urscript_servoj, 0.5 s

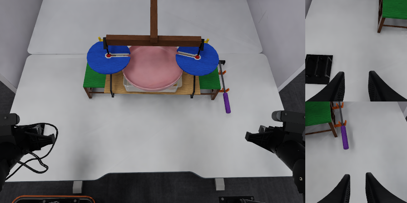R joints -9 42 -43 1 52 0, 216 -340 260, 67 -9 -74, -16 -99 -3, 18. L joints 10 42 -44 -2 53 3, 214 331 275, 68 8 -72, 11 -99 -1, 25. Camera 13 6 849, 45 -2 -89, -1 -100 2
servoj([-0.1564, 0.7397, -0.7454, 0.0102, 0.9046, 0.0021]) # right
rq_move(210) # right
servoj([0.1796, 0.7274, -0.7642, -0.0354, 0.9238, 0.0517]) # left
rq_move(190) # left

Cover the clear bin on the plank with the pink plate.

servoj([0.2013, 0.7285, -0.7502, -0.0479, 0.9141, 0.0736]) # left
rq_move(189) # left
